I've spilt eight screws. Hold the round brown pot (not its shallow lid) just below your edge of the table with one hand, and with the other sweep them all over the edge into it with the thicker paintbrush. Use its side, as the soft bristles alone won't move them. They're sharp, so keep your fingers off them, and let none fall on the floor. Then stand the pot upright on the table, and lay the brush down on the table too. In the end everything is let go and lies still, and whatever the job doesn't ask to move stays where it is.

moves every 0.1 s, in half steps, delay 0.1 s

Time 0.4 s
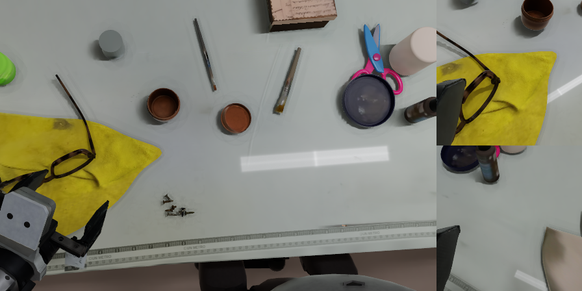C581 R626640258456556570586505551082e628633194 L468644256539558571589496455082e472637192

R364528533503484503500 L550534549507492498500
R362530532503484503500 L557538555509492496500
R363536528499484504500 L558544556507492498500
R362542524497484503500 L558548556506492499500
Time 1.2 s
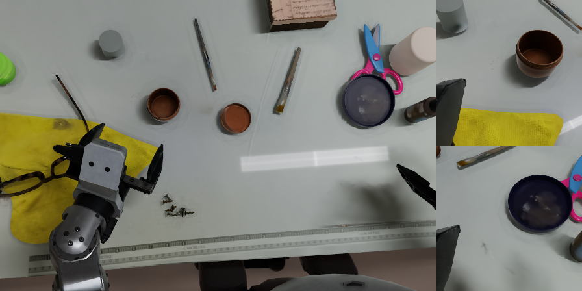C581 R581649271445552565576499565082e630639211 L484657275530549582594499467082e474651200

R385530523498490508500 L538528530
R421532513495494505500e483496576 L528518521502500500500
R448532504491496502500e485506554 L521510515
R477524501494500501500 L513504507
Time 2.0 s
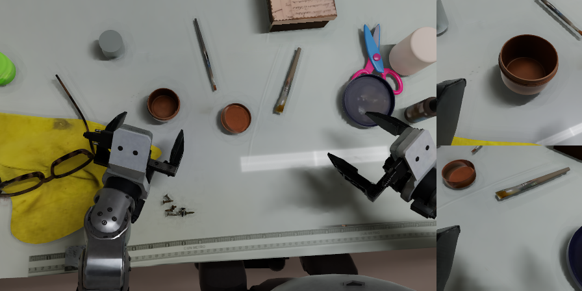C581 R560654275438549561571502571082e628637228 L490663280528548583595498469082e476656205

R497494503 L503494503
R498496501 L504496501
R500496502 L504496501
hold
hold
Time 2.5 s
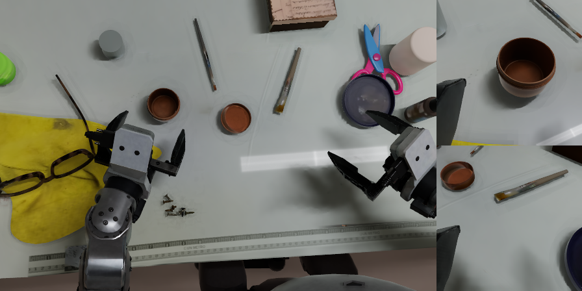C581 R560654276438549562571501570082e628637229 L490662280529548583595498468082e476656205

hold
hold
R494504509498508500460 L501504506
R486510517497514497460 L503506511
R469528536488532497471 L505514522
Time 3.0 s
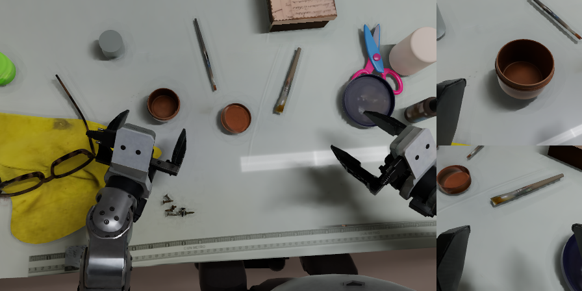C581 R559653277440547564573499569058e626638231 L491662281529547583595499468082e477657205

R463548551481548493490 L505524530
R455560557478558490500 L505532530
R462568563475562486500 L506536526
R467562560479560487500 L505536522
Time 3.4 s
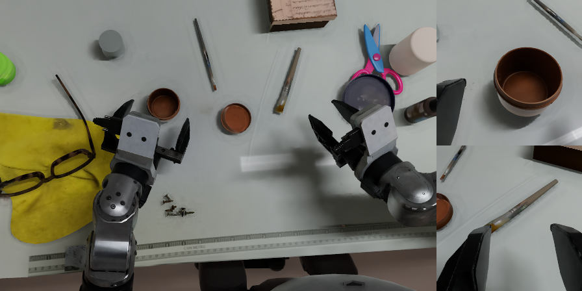C581 R551657285455551573586502551039e614644245 L492665285529547583595499468082e477658208

R473554561482558487500 L505534522
R482536547490544489500 L502528515
R491522535494530490500 L503520511
R500508518499516494500 L501510504
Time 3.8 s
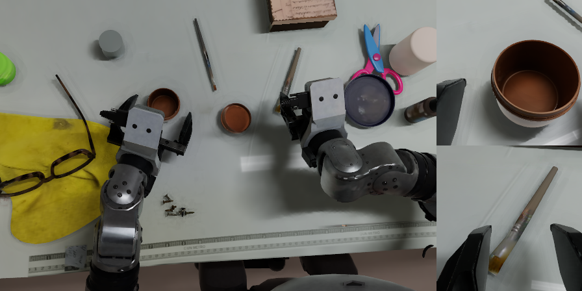C581 R544667295484563576598501520039e595649254 L493671289528548583595499468082e478660210

R498500508500506498500 L501504502
R498496501
R496496501
R494494501
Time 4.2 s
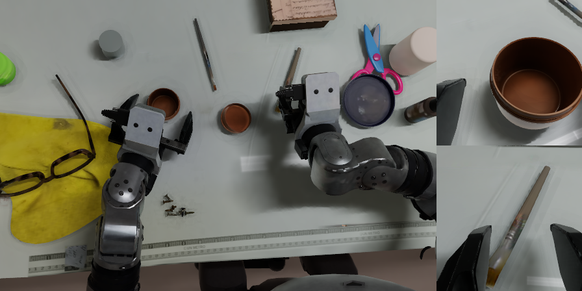C581 R544668296489564576599500514039e593649255 L493672289528548583595499468082e479660210

R494494499
R496496499
R496496499
R496496499
hold
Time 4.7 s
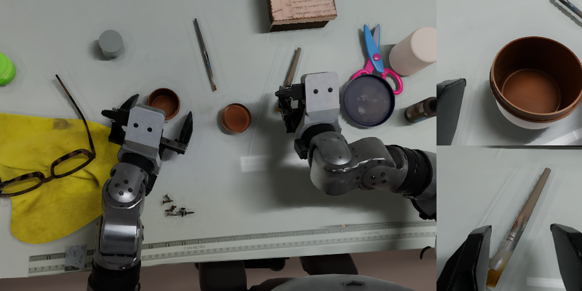C581 R544667297489563577599500514039e592649255 L493672289528548583595499469082e479660210

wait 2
R498504500
R496508499
R496512499
R498516500
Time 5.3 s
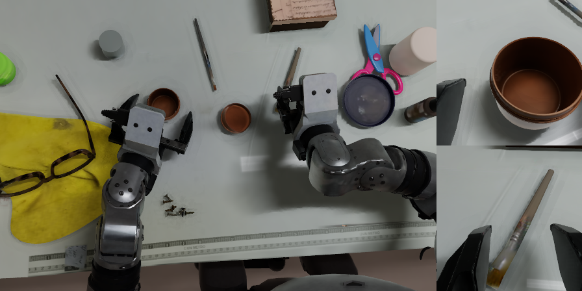C581 R543667296489563577599499515039e592649255 L493672289528548583595499469082e479660210

R500518502
R500518502
R500516500e492518490
R500516500e492520490
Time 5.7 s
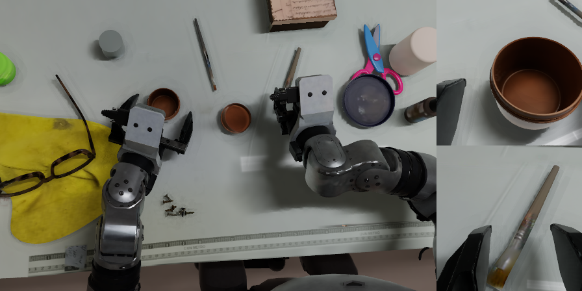C581 R542669296489562577599499515039e591650254 L493672289528548583595499469082e479660210

R501514502
R505512505
R504516501
R502518500
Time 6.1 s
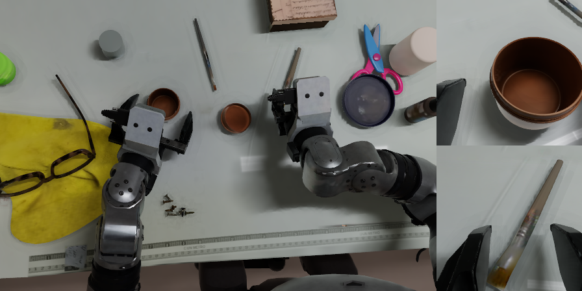C581 R542671296489562577599499515039e591652253 L493672289528548583595499469082e479660210

R502516499
R502516500
R502518499
R502518499
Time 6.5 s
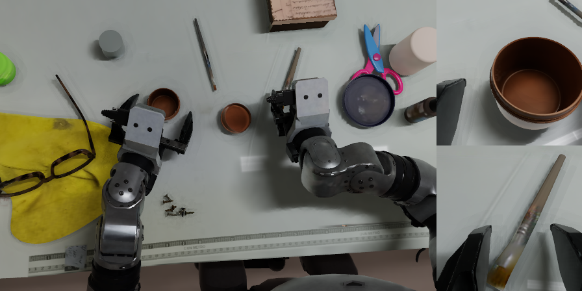C581 R542673296489562577599499515039e591653253 L493672289528548583595499469082e479660210

R502518499
R502518500e495516488
R502518500e495516488
R504518501
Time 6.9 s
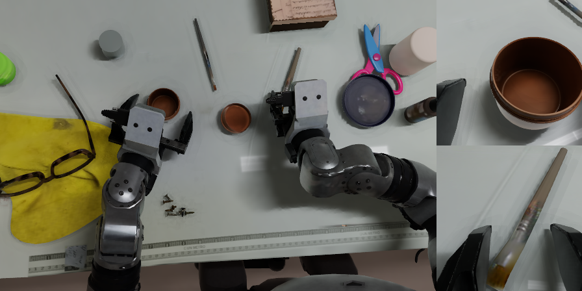C581 R542674297489562578599500515039e591654252 L493672289528548583595499469082e479660210

R500500500500500500500
R500500500
hold
hold
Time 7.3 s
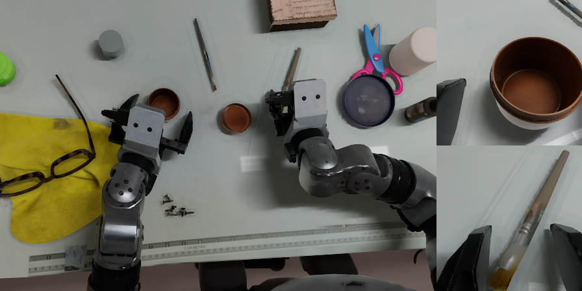C581 R542674297488561578599500515039e590655251 L493672289528548583595499469082e479660210

hold
R500504500500500500462 L500500500500498500460
R500504498500500500462 L500500500500498500460
R500502500500500500477 L500500500500500500473
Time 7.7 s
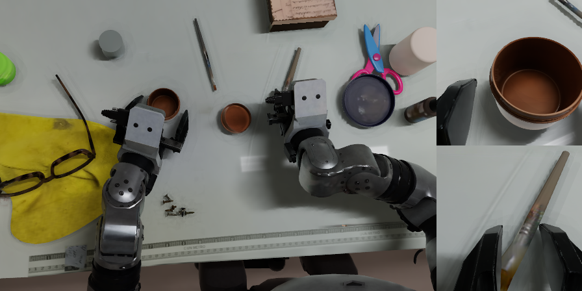C581 R542674297488561578599500515024e590655251 L493672289528547583595499469068e479660210

R500506498498500500492 L502498500502500500493
R500506498498500500493 L502498500502500500493
R502506499498500500493 L500498500500500502493
R502504499
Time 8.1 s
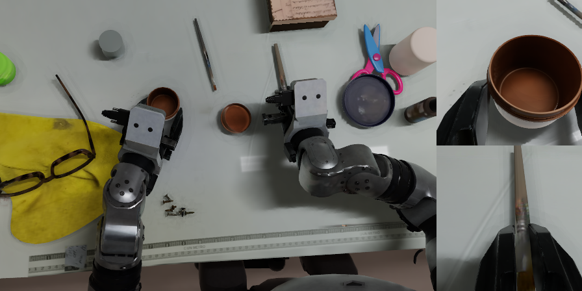C581 R542674297488561579599501515009e590655251 L493672289528547584595499469049e479660210

R500504498
R500504498
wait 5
R496486493498490500493 L499484494
R489470487496478499493 L499470485
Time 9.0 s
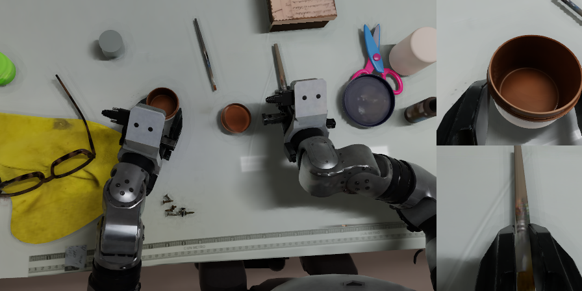C581 R542674297488561579599501514009e590655251 L493672289527548583595499469049e479660210

R472456472493456502493 L500452451500508498490
R457442465494442507493 L501446420500514498490
R446452458494430507493 L501460387500526498490
R442466453494426509493e512476511 L504470373502534499490
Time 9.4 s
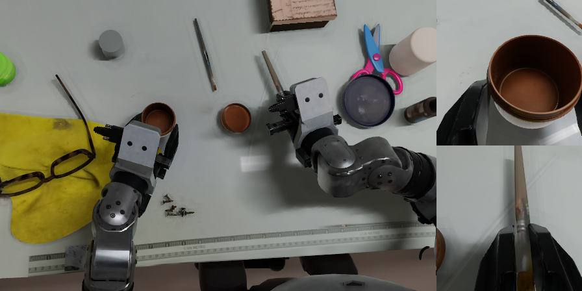C581 R539670294474565572594501534009e593651253 L492666282529549582594500467048e477657205

R439480446492422508493e502484507 L500476366506536499490
R438484442492420508493 L495476369510536502490
R441490438493420504493 L494482367507538504490
R442490436495422505493 L490492364505538505490
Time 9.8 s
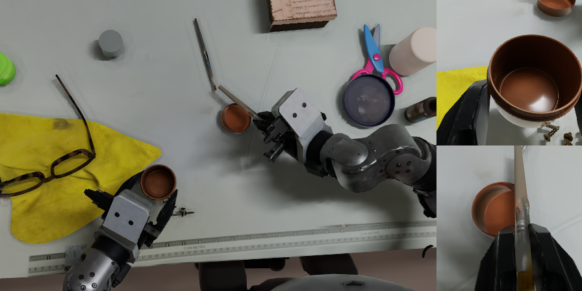C581 R527667281439567542563510577009e595647255 L493662255549547573584497446048e484651182

R441494428495424505493 L485502360503536505490
R441498422495424505493 L484510356501534502490
R443500422495426503493 L484514364500530502490e523394448
R446500425497430503493 L487512375500528500490
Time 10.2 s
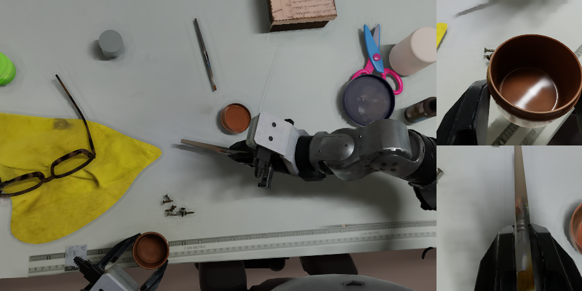C581 R518667269426566509526517595009e592644257 L491662234561547564572501431048e493648172

R460498447499450504493e465486508 L490504413505520497490
R471496466499466504493 L489502444507510498490e473418516
R484492488501484504493 L493502469505500497490
R493490502503494503493 L494502482502494499490
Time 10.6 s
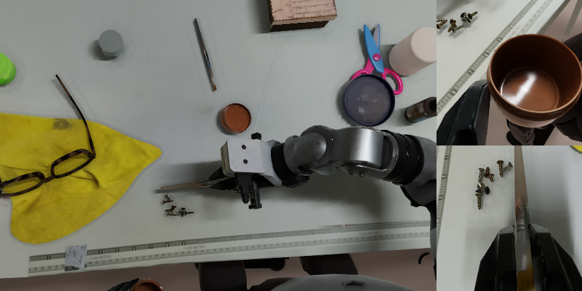C581 R511668257427565480493522597009e585642259 L490664217571548551559500419048e490627169

R495488505505498503493 L494500490500492498490
R495488505 L494500490496492499490
R494488507 L494500490496494499490
R495486505 L496500491496494499490
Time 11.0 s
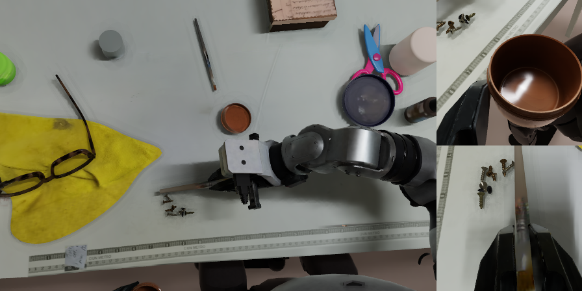C581 R511669257427565478490522597009e585641259 L490664216572546552558502419048e490625170

R497490505 L496500493
R498492501 L497500495
R498494501 L499500498
hold
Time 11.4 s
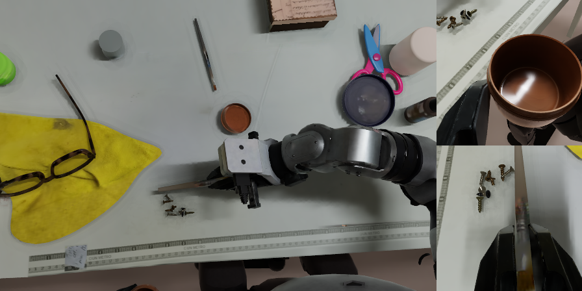C581 R511668257427565479490520597009e585641259 L489664215570547553560501420048e490624169

hold
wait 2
R513510497500496500493 L511514498500494500490
R526520494500492500493 L521528499500486500490
R531528489498490500493 L537550499500478500490
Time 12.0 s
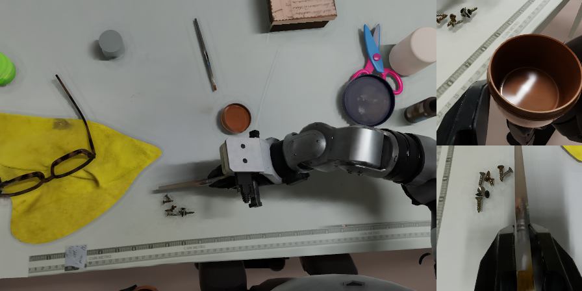C581 R512668258426564479489520597009e586641259 L490665215569547556563500422048e491625169

R528532486498490500493 L549564502500476500490e535516482
R515530487498494500493 L555574501500474500490e540524481
R509528490 L557574502498476500490
R502522490 L557574502500474500504
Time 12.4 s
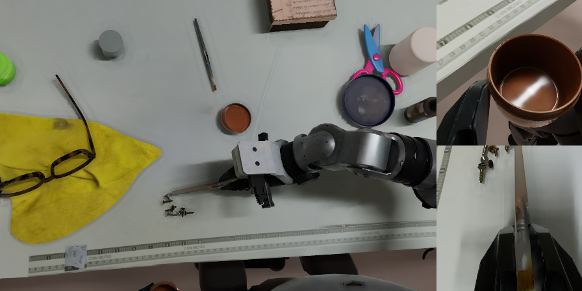C581 R516672257427564476485520597009e590642258 L496676215557547567576501435048e498628165

R503516488 L557574504498476500490
R504514483 L546560505498482500493
R504514474499496498493 L535546507496486499493
R504512466499494496493 L521524513498490500493
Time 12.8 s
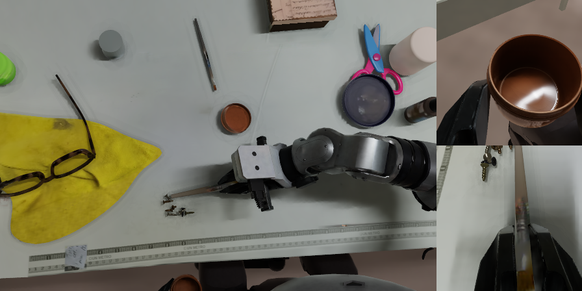C581 R515673255426563476484519597009e590644258 L504687216545546576586501449048e508636163

R506512460497492495493 L513512522498490500490
R506510458495492495493 L509502531
R504510458495492497493 L508500535500498498490
R503510455497490497493 L507498531
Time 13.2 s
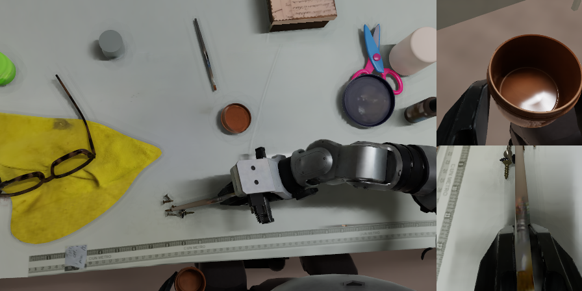C581 R515673251427564474481518597009e590645257 L505689219540548578589500455048e511637162

R503508453497488495493 L508498527
R504508451497486495493 L508498516
R506510452497484495493 L508498510
R505508456497484497493 L507498506
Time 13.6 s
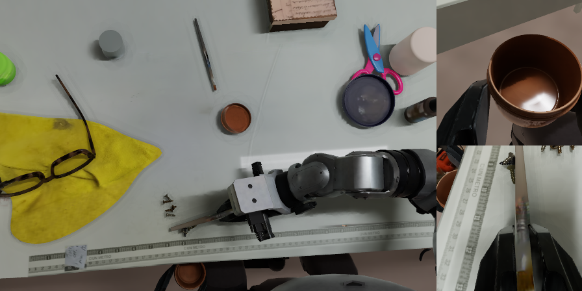C581 R515673244430564469475518595009e589646257 L505689223539548579590500456048e510638163

R504508460497486497493 L507498506
R505508470497492495493e491512494 L507498506
R505508481497496495493e493512494 L507498506
R506508491 L507500504
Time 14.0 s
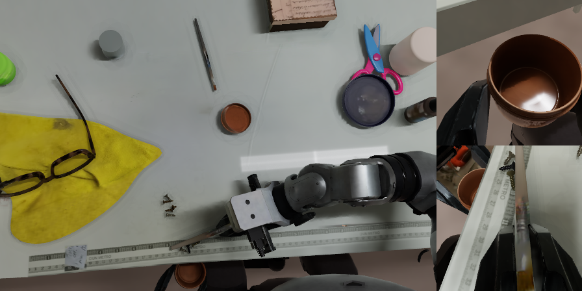C581 R515673238432564464468519593009e588646257 L505689223539547579589500455048e510638163

R505508497 L503500503
R503508495
R503508497 Le508504500
R505508497 Le508504500
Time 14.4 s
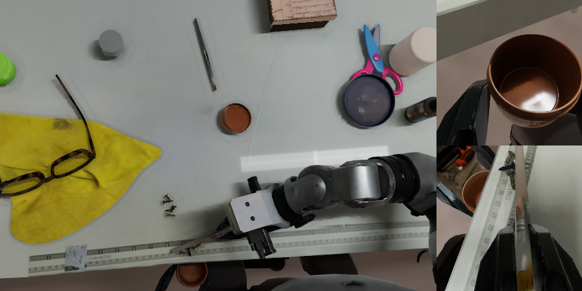C581 R515673238432564463468519593009e587647256 L506689223540547578589500454048e509638163

R505508497
R503506497
R503506497
R504506499
R503506495
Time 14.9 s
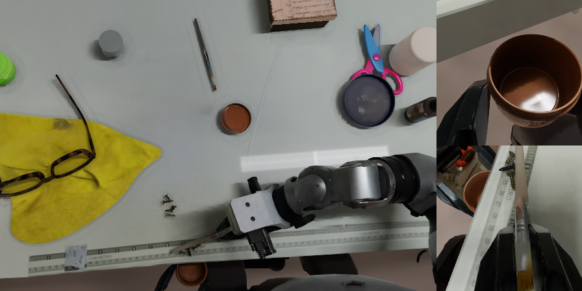C581 R515673238432564463468519593009e587647256 L506689224540547579589500455048e510639163

R504506493
R505504489
R504504484
R504504483
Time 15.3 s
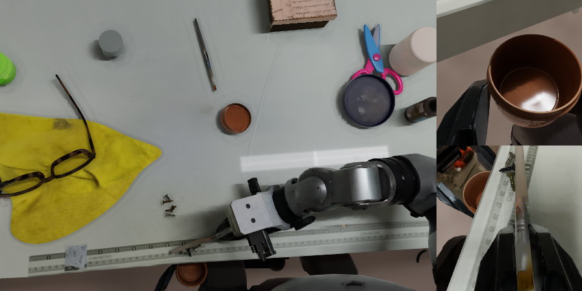C581 R515673237432564465469518593009e587648256 L506689224540547579589500455048e510639163

R507504481
R507504481
R507504479
R507504481
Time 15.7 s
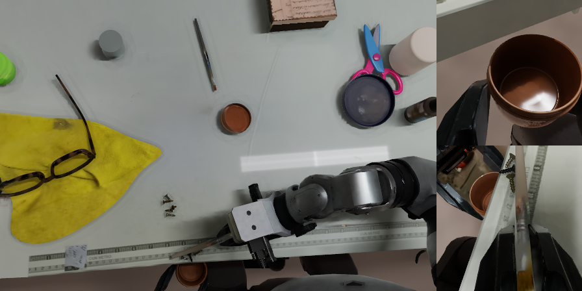C581 R515673235431564465469518593009e587649255 L506689224540547579589500455048e510639163

R507504481
R505504481
R505504481
R507504481
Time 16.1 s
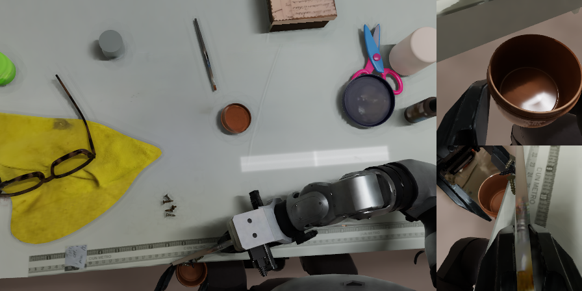C581 R515673233432564465469518593009e587650255 L506689224540547579589500455048e510639163

R507504481
R506490483 L500500502500500500504
R505476489 L500500502500500500490
R501466504499500498493 L500500500500500500493
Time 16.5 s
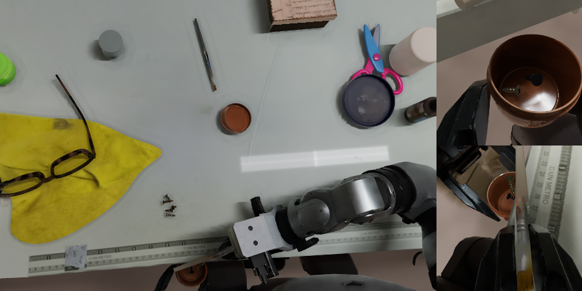C581 R516673230433565464469519593009e586651254 L506689224540547579589500455048e510639163

R491458520500504502493 L498500500500500500493
R478468565498516501493 L498500500500500500493
R469478602498524501493e502460519
R461486624499528504493e500458518
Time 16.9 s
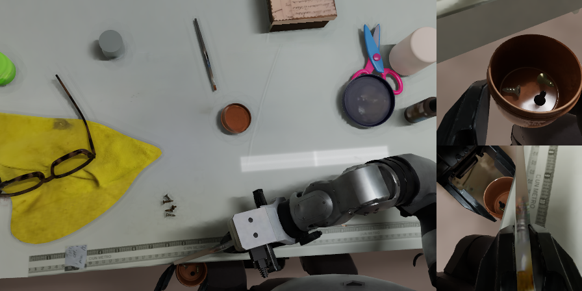C581 R516669236433567467473520594009e584647257 L506689224540547579589500455048e510639163

R460488628501530504493
R470492596499522504493
R478490571499516504493
R486490534501508504493
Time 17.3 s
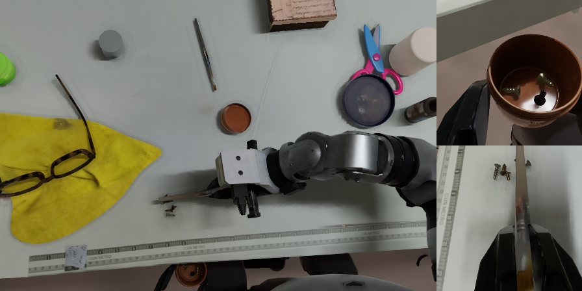C581 R511669254430567477487521597009e583641259 L506689224540547579589500455048e510639163

R489488518503504505493
R492488506
R492488506
R492488506
R493488504
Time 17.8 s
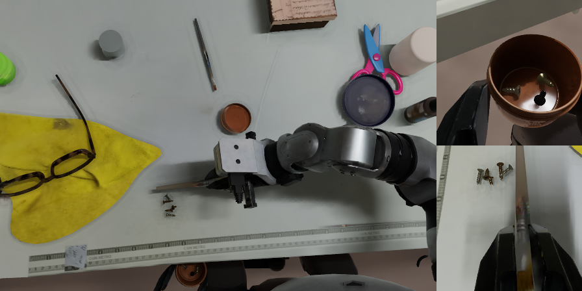C581 R510669257429567479490521597009e583641259 L506689224540547579589500455048e510639163

R493490504
R495492503
R498494501
hold
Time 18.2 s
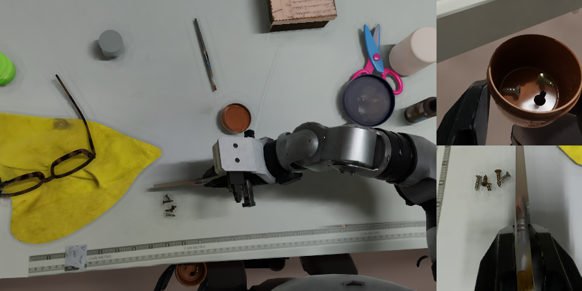C581 R509668258428566479490520598009e582640259 L506689224540547579589500455048e510639163

hold
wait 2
R497514497500502500493 L492500500
R495528495500506500493 L482500500
R495534495 L472500497
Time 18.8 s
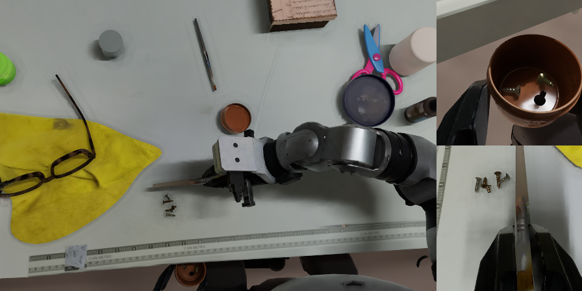C581 R509668258427565480491520598009e582641259 L505689224540547579589500454048e510639163

R497534495 L468500496
R497528495 L472500497
R499528496 L476500498
R502520492 L486500499
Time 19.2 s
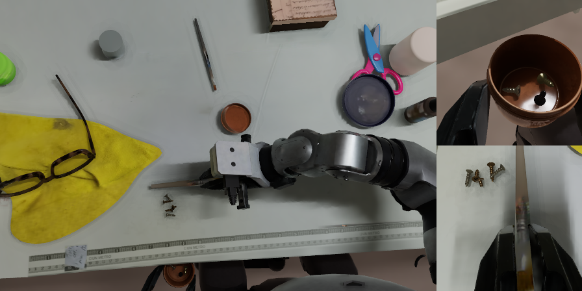C581 R508673258426565482493519598009e582644258 L500689224541547578589500454048e507640164

R501512488 L492500498
R503510478
R504510468499496498493
R504510460497492497493
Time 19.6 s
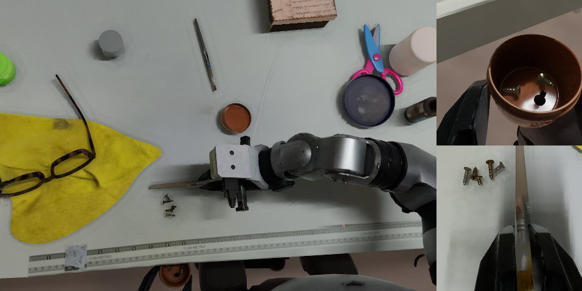C581 R508673257426565483493518598009e583645257 L499689223540547579589499455048e506640164

R504510458495492495493
R504510458495492495493
R507510456497492495493
R507510456497490495493
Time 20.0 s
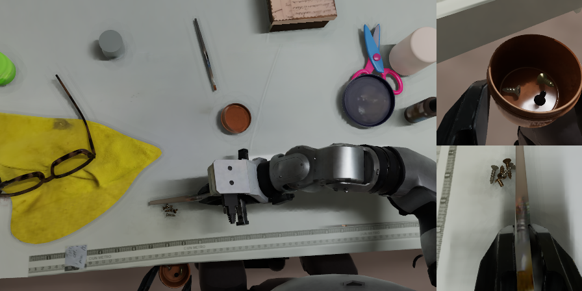C581 R507673251427565480490518598009e582647257 L499689223540547579589500455048e506640164

R508510452497486495493
R508510450497484497493
R510508451497484497493
R510508453497486497493
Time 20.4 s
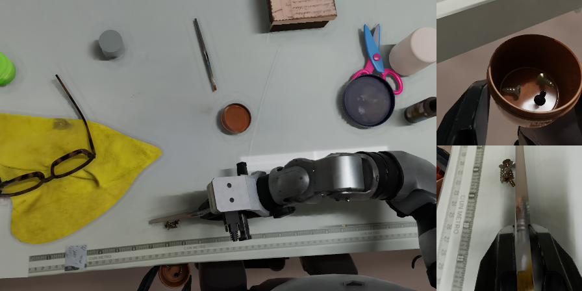C581 R508673246428565476484518597009e581647256 L499689223540547579589500455048e506640164

R509508457497486495493
R505508470497490497493
R504508483497494497493
R505508489
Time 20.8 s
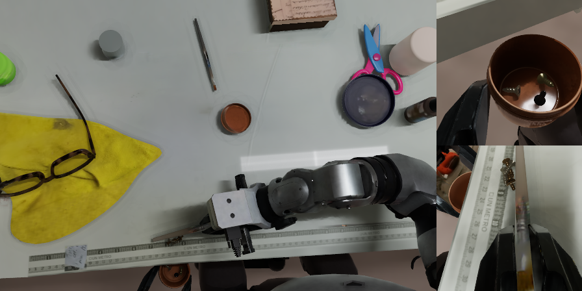C581 R508673240430565471478518596009e581648256 L499689223540547579589500455048e506640164

R504508491e498510493
R504508491
R506508493
R505508497
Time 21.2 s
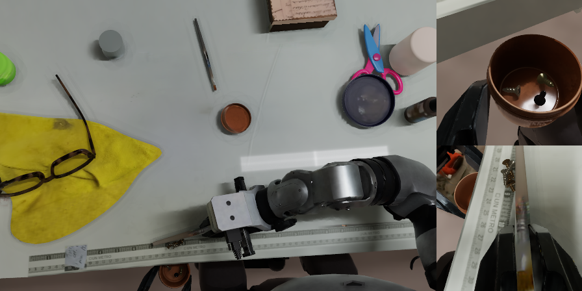C581 R508673239430565470476519595009e581649256 L499689223540547579589500455048e506640164

R503506497
R503506497
R504506499
R502506499
R502504499 L504500501
R503504497 L510500500
R504504493 L508500500
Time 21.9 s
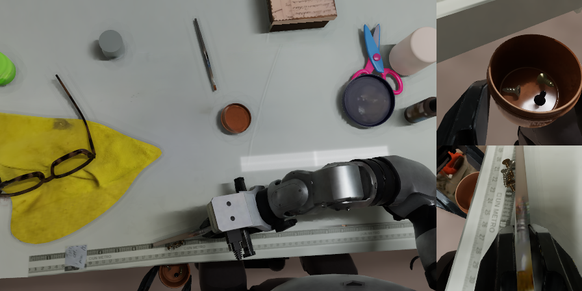C581 R509673239430565469476519595009e580649255 L499689223540547579589500455048e506640164

R503504488 L508502500
R503504486 L506502501
R504504483 L506502501
R504504483 L506502501
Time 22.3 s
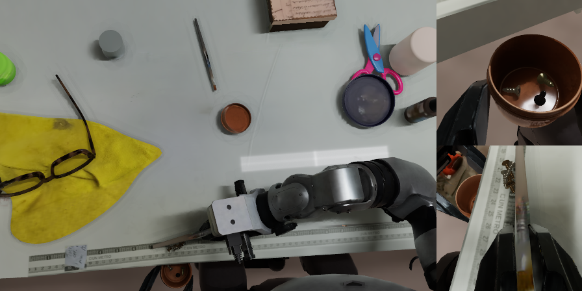C581 R508673238430565470477519595009e580650255 L500689223540547579589500455048e507640164

R504504483 L504502499
R504504483
R506504483
R506504483
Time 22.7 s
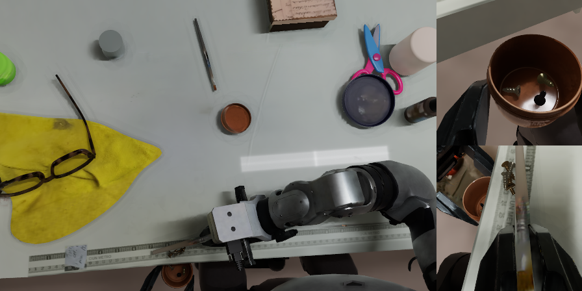C581 R509673235430565470477519595009e580651254 L500689223540547579589500455048e507640164

R506504483
R504504483
R504504483e500496502
R504504483e499494504
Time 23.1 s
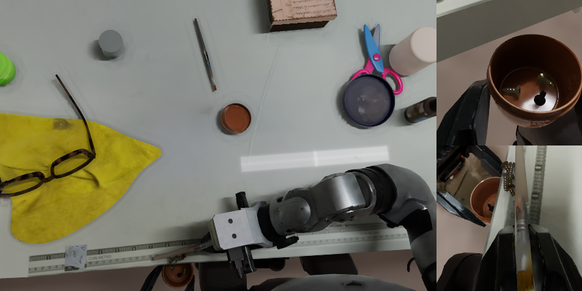C581 R509673234430565470477519595009e579652253 L500689223541547578589500454048e507640164

R505504481
R505506481
R505504481
R505504481
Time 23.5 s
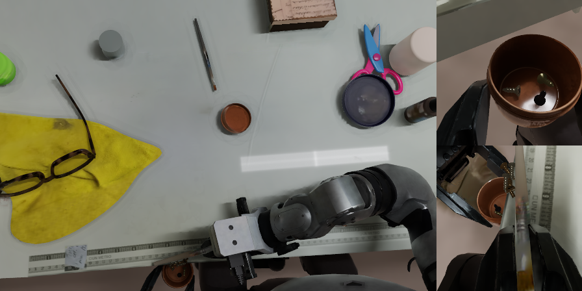C581 R509673231430565471477519596009e579652253 L500689223540547578589499454048e507640164

R507504481
R505504487
R504504491e499494504
R503504495
